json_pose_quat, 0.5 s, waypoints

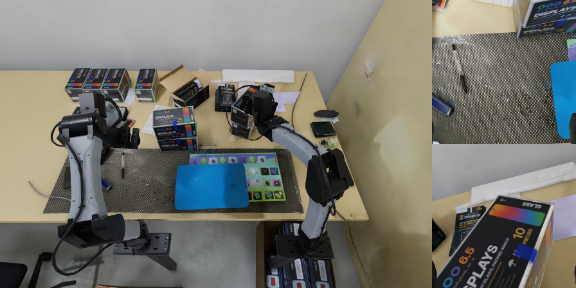R 532 -136 250, 94 -4 -35, -11 -97 -20, 97. L 270 352 305, 47 0 -88, -2 -100 -1, 98. Camera -169 30 925, 57 1 -82, 2 -100 0
{"right": {"position": [0.532, -0.136, 0.250], "rotation": [0.050, -0.814, 0.102, -0.570], "gripper": 0.097}, "left": {"position": [0.270, 0.352, 0.305], "rotation": [0.002, -0.970, 0.012, -0.243], "gripper": 0.098}}

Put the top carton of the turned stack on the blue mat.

{"right": {"position": [0.551, -0.131, 0.242], "rotation": [-0.066, -0.770, 0.282, -0.569], "gripper": 0.098}, "left": {"position": [0.270, 0.352, 0.306]}}
